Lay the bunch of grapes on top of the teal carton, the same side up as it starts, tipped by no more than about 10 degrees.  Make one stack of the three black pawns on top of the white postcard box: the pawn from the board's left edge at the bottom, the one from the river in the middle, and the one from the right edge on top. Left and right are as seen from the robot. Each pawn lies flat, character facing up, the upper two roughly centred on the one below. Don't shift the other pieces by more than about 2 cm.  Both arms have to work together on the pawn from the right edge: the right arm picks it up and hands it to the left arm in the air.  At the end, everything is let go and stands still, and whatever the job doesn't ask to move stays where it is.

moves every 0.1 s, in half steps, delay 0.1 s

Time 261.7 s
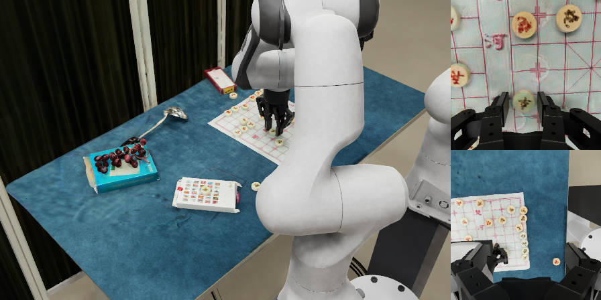C540 R578664546499600498568499426085e659579461 L537734547500600500570500429023e540596457

L501500498500500500477
L501500498500500500478
R491518513500500500463 L501476498500500500478
R482536529500500500463 L501452498500500500478
R464568553500500500466 L496408491
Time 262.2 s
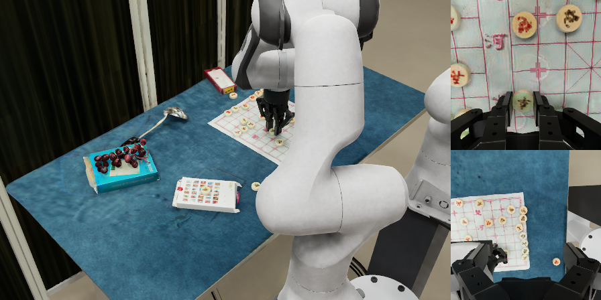C540 R577665546499600499568500426072e657578463 L537733547500600501570500429022e540594455

R453594574500500500476 L491368484
R444622595498498499485 L464372437496494500490
R437638607499496497495 L435388394496490498490
R436648613497496496500 L409430353495486497490
R435652615498494495500 L398462328496484495490
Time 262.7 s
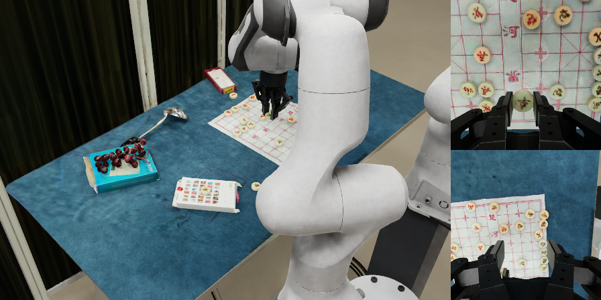C540 R569681558498600500567501426048e645573476 L532717544498600502573503431022e540587446

R442662603500494496500 L397480321496484495490
R449670590500494496500 L403486327498484495490
R464666567500494496500 L409486332501486494490
R475658550499494497500 L411484338504486493490
R485628535501494498500 L410482342506486494490
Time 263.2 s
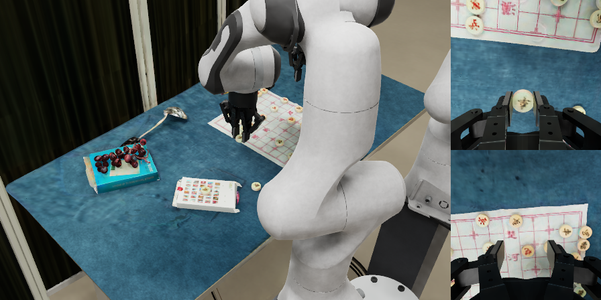C540 R560710571499600499568500427048e622574501 L510715514498600498581501441022e537578429

R490600527 L410482344506486494490
R493558521 L419482356505488496490
R494528519 L427486370505492496490
R493506517 L448496403506496497490
R496498516 L465508431
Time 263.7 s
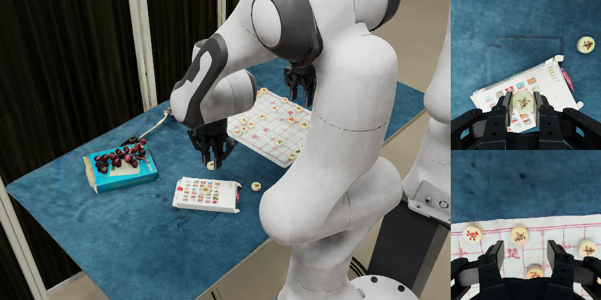C540 R559726573501600499569499428048e611580513 L492715488499600498587500450022e536574415

R497498514 L484508462504504497490
R498500512 L499504481504506497490
R500500509 L503498495504506497490
R501502507 L501494498503506499490
R500504504 L501494498
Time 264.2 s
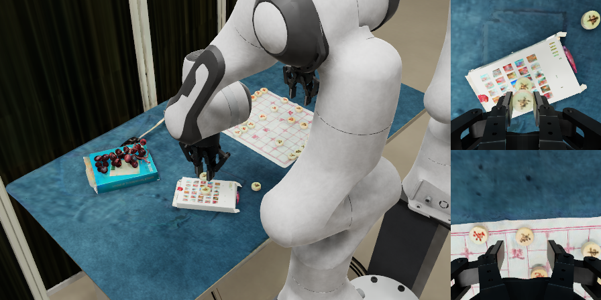C540 R559725574500600500570500429048e611580513 L488717481499600499587500451022e535573412

L501494498
L501494498
L501494498
L501496498
L503498499
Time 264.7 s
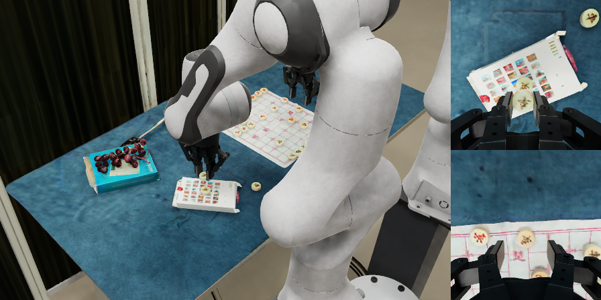C540 R559725575500600500570500429048e611580513 L488716481499600500586501449022e535573412

L504498500
hold
hold
hold
hold
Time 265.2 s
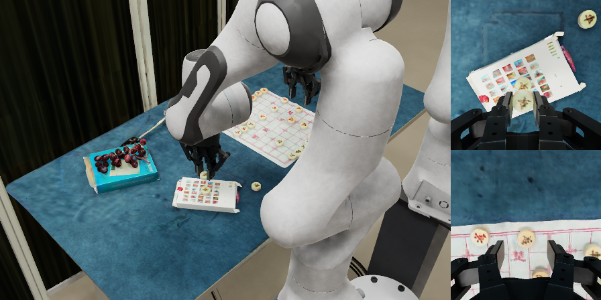C540 R559726575500600500570500429048e611580514 L489716481499600501586501449022e536573411

hold
R501516498 L500516500
R501530498 L500530500
R501536498 L499536502
R501538498 L498542504
R501534498 L497544505
R500526500 L496542507
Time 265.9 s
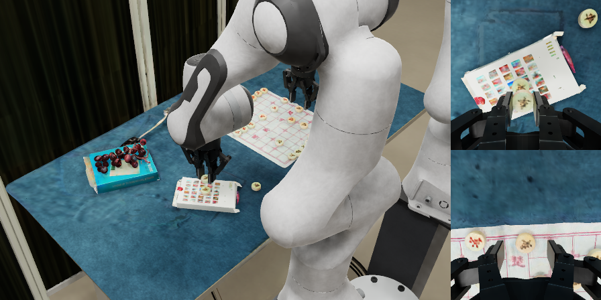C540 R559730575500600500570500429048e609582516 L489719480500600501586501450022e535573413

R497520501 L496538507
R497512501 L493530508
R496506503 L493528508
R497502501 L493528508
L493530510
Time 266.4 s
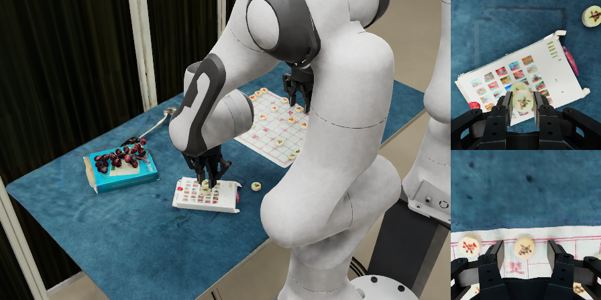C540 R559733575500600500570500429048e607583518 L490723480500600501586500450022e533574417

L493526508
L493522508
L493518508
L493514510
L493512510
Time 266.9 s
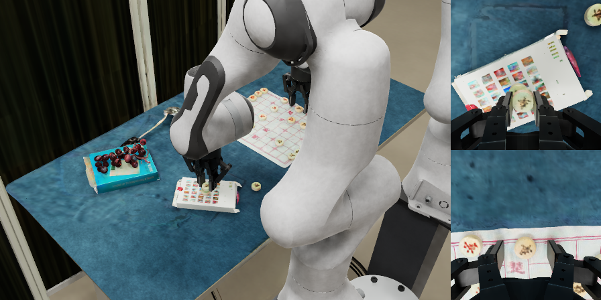C540 R559733575500600500570500429048e607583518 L490725480500600501586500450022e532575419

L493512510
L495510509
L496506507
L498502504
hold
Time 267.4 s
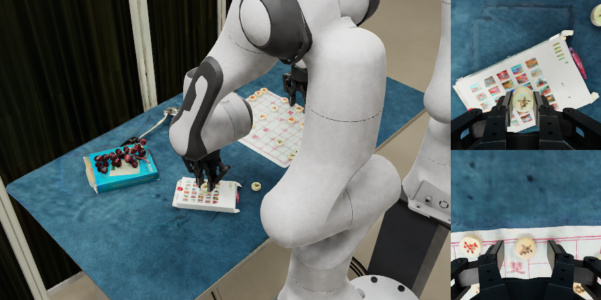C540 R559733575500600500570500429048e607583518 L489726481500600500586500449022e531576421

hold
L503496499
L503496499
L503496499
L503496499
L503496499
L503496499
L503496499
R500502500500500500460 L501496498501498498520
R500502500500500500460 L501496498501498498520
R500502500500500500460 L501496498500500500520
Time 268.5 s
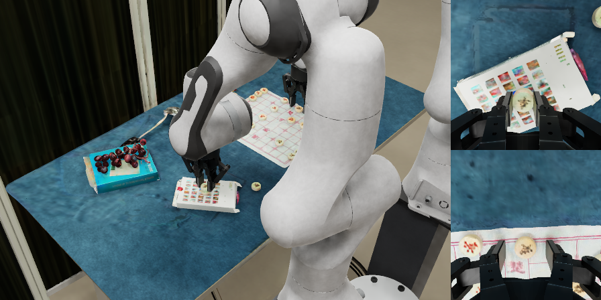C540 R559733575500600500570500429040e607583518 L489727482500600500586500449026e531576422

R500500500500500500465 L501496498500500500512
R500500500500500500475 L502472496
R500500500500500500478 L500450496
R500476500500500500478 L502432492518500487500
R500452500500500500478 L500420491538500475500
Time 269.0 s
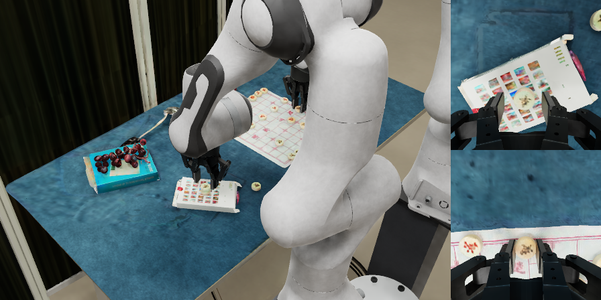C540 R559733575500600500570500429022e607583517 L489723483500600502586501450042e532575419

R497410494500494500490 L498426478558500465500
R495372484498488499490 L497436464568502459500
R475358445499468497490 L496452457573504458500
R455358412499452497490 L496462457578504456500
R434396373499438497490 L492472459581502455500
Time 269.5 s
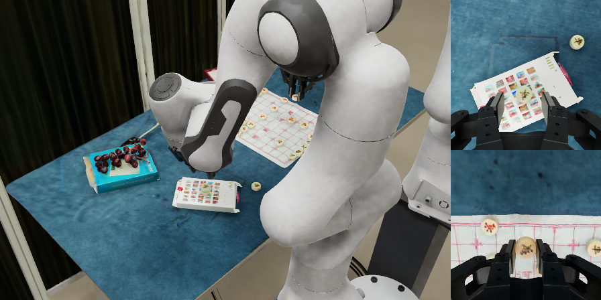C540 R554720574498600500576501435022e612579511 L488712480521592534587498451042e535572407

R425438350500428496490 L485480460582502458500
R428474343501422494490 L476490457578500461500
R433494347501420494490 L467502457573500462500
R438498359501418494490 L460514453563500464500
R440496372501418494490 L457526449556502464500
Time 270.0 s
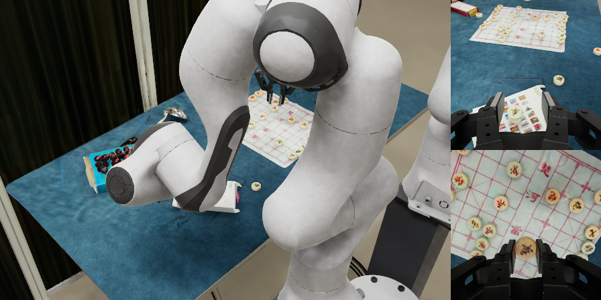C540 R536710548497600499597502476022e615575500 L488705472542552574587501450042e527574406

R438496380503418495490 L464536462534504475500
R433496384503418495490 L472542476516504484500
R427496387504418493490 L483538489505504491500
R422498387504418493490 L490524497501504494500
R417500384504418493490 L494514499
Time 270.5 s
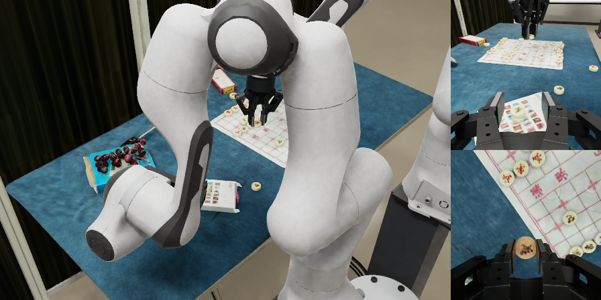C540 R521709523497600498596503527022e611576496 L483707467547531583587501450042e510582420

R414502383504416493490 L495510497
R408504380506418494490 L497510496
R404506375506420494490 L499510497
R403506372506428494490 L500508496
R401506371507434492490 L499504497
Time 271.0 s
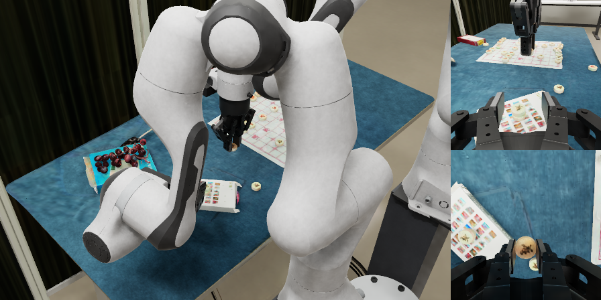C540 R503709498497600498570504571022e602579495 L483708467548530582586500449042e509584422

R411506383507454492490
R418506396507474492490
R436506422506488494490
R450506446507496495490
R469506477508502493490
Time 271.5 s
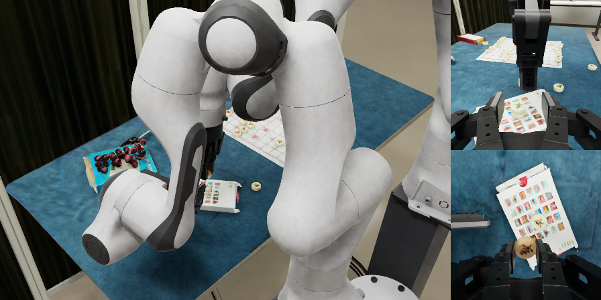C540 R488709474498600496550505587022e590586493 L482709467548530582586499449042e508585423

R486504497510502494490
R495502509510504494490
R501500514510504494490
R506498515511504497490
R506498515511504497490
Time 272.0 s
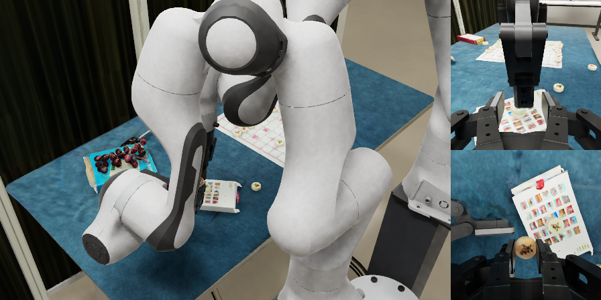C540 R485710470499600496550504587022e586588493 L482709467548530582586499449042e508585423

R505498512508502498490
R503498506506502497490
R502498505
hold
hold
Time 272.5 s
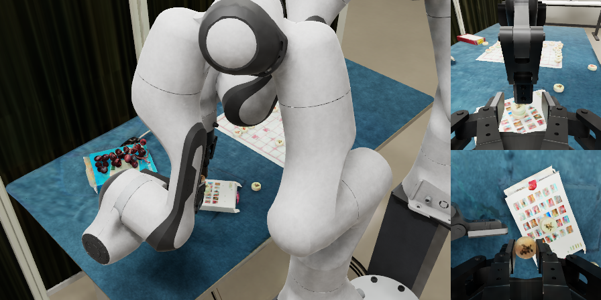C540 R485710472501600500551500586022e586588493 L482709467548530582586500449042e508585423

hold
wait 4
L509502509
L512502516
L515502522
L512502525
